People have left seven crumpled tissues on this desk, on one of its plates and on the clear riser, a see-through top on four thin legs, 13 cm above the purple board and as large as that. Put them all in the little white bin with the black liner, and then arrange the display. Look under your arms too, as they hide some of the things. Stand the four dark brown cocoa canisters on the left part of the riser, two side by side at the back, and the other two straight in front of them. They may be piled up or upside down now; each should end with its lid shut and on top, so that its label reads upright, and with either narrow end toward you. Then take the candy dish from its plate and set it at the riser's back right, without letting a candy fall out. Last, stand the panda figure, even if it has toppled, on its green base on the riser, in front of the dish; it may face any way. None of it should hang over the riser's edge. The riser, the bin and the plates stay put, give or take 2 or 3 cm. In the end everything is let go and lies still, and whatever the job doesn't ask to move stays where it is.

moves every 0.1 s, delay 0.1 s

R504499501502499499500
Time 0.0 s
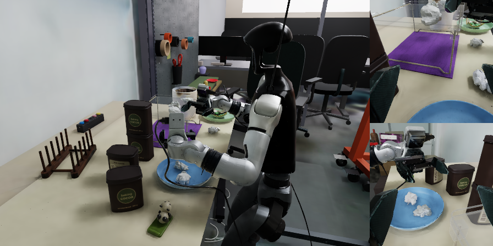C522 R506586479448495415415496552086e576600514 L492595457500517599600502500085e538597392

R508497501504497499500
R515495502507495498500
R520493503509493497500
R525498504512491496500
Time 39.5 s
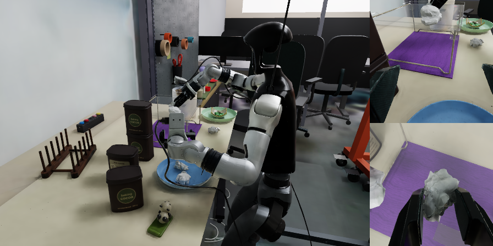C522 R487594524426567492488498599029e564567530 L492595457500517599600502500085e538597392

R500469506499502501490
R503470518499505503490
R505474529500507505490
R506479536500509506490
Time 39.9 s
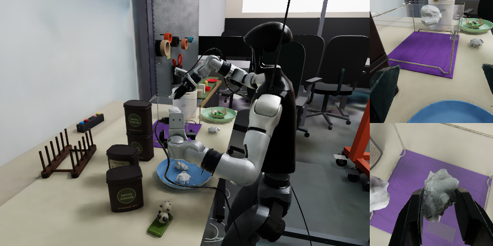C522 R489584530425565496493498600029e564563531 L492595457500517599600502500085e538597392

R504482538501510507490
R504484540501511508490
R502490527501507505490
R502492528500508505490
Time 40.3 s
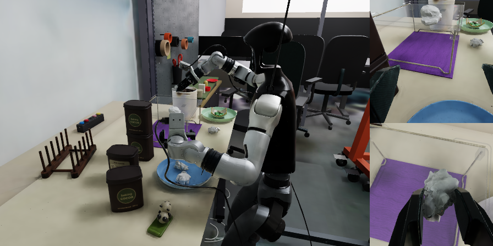C522 R491580541421561505504497600029e568561532 L492595457500517599600502500085e538597392

R503492534500511505490
R505491542501513505490
R504493530501509504490
R504494530501510504490
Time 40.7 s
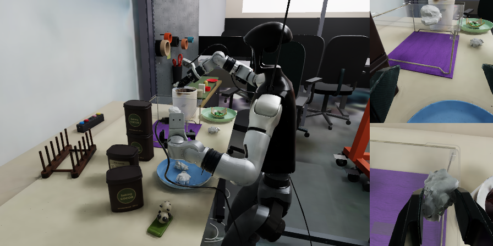C522 R493578554419557516517497598029e569560533 L492595457500517599600502500085e538597392

R505494535501511504490
R507494543501514504490
R505495531501510503490
R505498531501510502490
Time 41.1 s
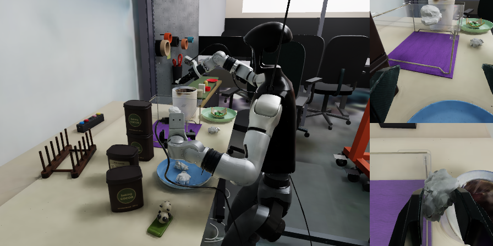C522 R495577566420554527531498595029e569560533 L492595457500517599600502500085e538597392

R506500534501511502490
R507501536501512502490
R508507532501510502490
R507509527501508501490
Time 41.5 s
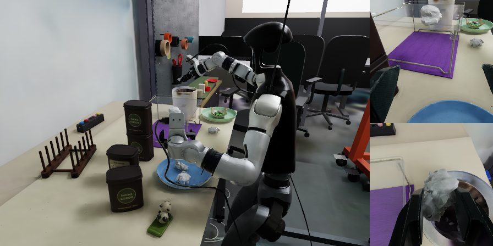C522 R498577577423552537543499590029e567559532 L492595457500517599600502500085e538597392

R506509523502507501490
R504506515501505500490
R502506508
R501510504
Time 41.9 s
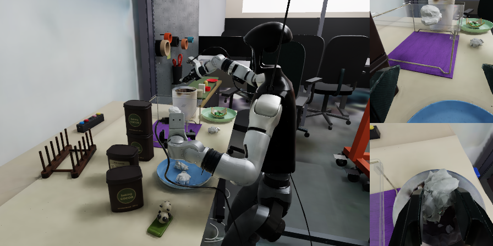C522 R500580583425551542549499587029e566560532 L492595457500517599600502500085e538597392

R500510503
R498508502501500500490
R499506502
R499506501
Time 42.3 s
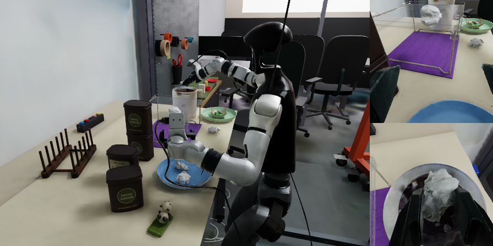C522 R500584584426552543549499587029e566562532 L492595457500517599600502500085e538597392

R499507501
R498507500
R498504499
hold
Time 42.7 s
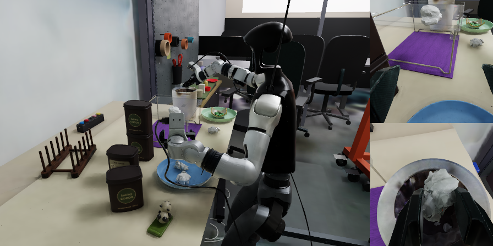C522 R501587584426552543550498587029e567563532 L492595457500517599600502500085e538597392

R497498499
R498498500
R499498500
R498498499
